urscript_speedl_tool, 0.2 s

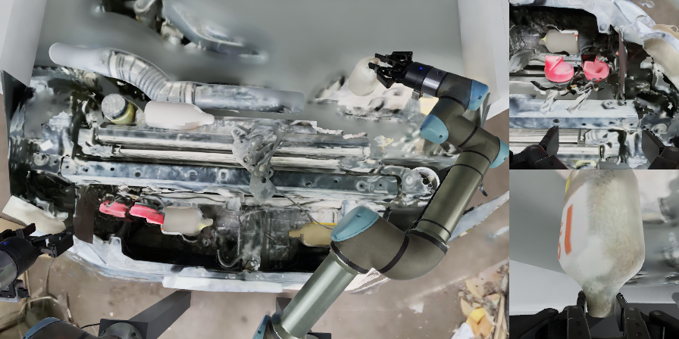R 380 1000 567, -71 41 57, -62 0 -78, 33. L -479 820 37, 4 88 47, -100 0 7, 88. Camera 1530, 0 98 21, 100 0 0

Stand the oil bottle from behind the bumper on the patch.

speedl(in_tool([0.021, 0.000, 0.009, 0.01, 0.02, -0.01]), a=5) # right
rq_move(236) # right
speedl(in_tool([0.000, 0.000, 0.000, 0.00, 0.00, 0.00]), a=5) # left
rq_move(0) # left
